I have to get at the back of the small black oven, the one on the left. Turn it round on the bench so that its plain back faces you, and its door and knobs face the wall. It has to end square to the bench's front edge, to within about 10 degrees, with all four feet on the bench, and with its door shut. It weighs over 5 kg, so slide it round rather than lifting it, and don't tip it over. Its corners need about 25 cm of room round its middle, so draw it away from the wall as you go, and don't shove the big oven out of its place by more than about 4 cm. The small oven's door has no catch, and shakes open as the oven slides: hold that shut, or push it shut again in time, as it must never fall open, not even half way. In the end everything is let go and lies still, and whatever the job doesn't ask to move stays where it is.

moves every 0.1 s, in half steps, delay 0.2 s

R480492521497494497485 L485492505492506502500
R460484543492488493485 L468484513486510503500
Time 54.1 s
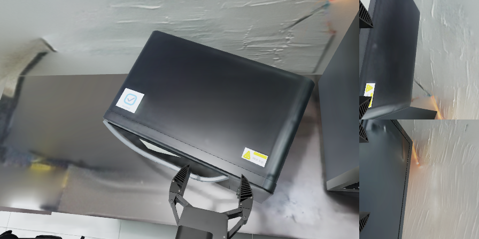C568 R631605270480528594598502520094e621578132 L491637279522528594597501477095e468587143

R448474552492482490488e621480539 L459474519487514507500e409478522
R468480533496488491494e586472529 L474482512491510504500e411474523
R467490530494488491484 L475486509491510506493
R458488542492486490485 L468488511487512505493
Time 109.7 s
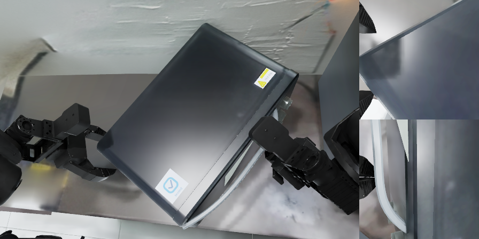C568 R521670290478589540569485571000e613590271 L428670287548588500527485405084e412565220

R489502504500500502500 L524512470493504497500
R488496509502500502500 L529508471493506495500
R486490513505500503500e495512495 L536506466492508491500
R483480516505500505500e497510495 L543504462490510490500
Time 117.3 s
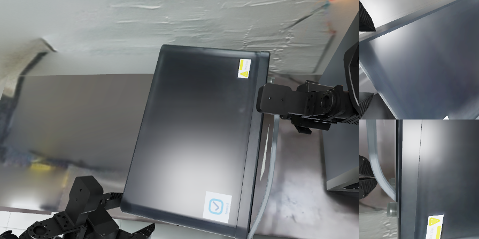C568 R528661314473590535519469593000e614575275 L450663256552580529572477434088e417546185

R380484438494478518500e457500507 L536488494500506490500
R430494450492488512500 L536486496500506490500
R397494428487482517500e466502505 L536484496502506489500
R500500500500500500500 L500500500500500500500
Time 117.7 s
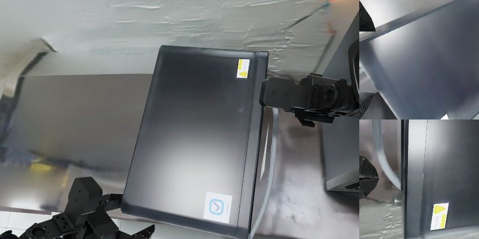C568 R527659316473589538518466592000e614574275 L450662256552580528572476435088e418545184

R500500500 L500500500
R482504483 L504498499
R505506497 L504498499
R507506496 L505498497
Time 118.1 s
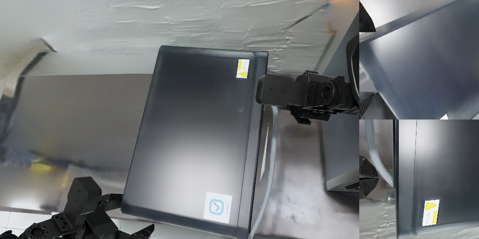C568 R528658318473588539519466592000e614574275 L450662256552580529572476435086e418545184

R505506497 L505498497
R505508495 L505500497
R505506495 L505500497
R503504497 L505498497
R502504498 L505498497
L505500497
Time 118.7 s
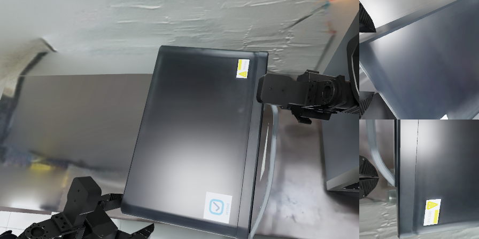C568 R528658318473588539519466592000e614574275 L450662256552580529572476435086e418546185

L506500499
L506498499
R508514478498502500500 L495508497
R515528456494504501500 L487522499500504500500
R513536444492504500500 L489538494499506504500
R505534448492502500500 L492544493500506508500
R493536446492502500500 L500544492500504508500
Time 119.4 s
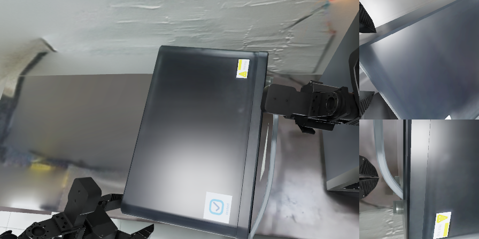C568 R531663311475590536521469593000e616578274 L449666256553580527570476432084e417547187

R489536449494504499500 L508542490499504506500
R475536450492504500500 L506524490
R470534455492504500500 L505506493
R464512477497500503500 L521496493499502494500
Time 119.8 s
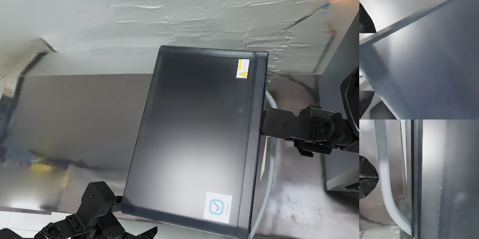C568 R529671300476592531523474594000e614584273 L449673255549583526569480431085e415550190

R462490496501498506500 L540492494498506492500
R462482506504498507500 L552488493499508488500
R462480506504498509500 L564484494499510486500
R452472506504498511500 L577482496500512482500
